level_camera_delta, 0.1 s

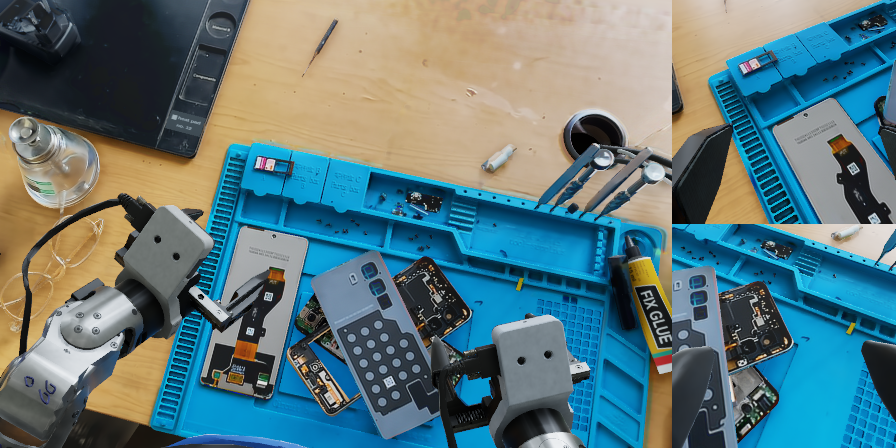R 130 645 92, -19 59 78, 98 2 22, 81. L -99 645 171, 55 56 62, 75 0 -67, 81. Camera 721, 0 96 29, 100 0 0

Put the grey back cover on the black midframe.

R523498506504506500501 L500500500500500500501
